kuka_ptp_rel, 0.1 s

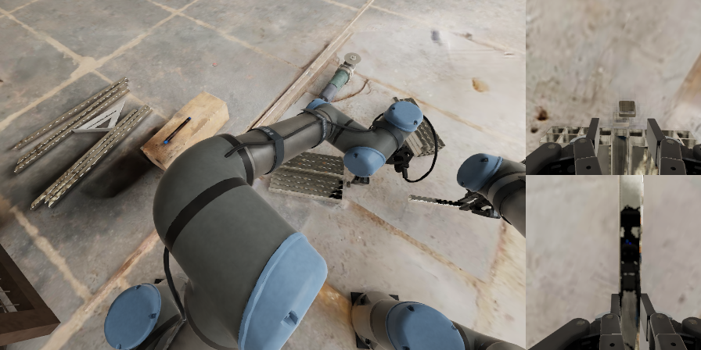R joints -111 -87 -127 -56 88 76, 330 -579 106, 0 -3 -100, -99 13 0, 19. L joints -132 -127 -79 -64 90 54, 434 -272 68, 1 0 -100, -99 14 -1, 44. Camera 78 13 754, 45 5 -89, 6 -100 -3

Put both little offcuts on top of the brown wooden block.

R: GRIP(4.7)
L: PTP_REL {A1 0.03, A2 -0.23, A3 -0.72, A4 0.95, A5 0.00, A6 0.03}
L: GRIP(43.7)
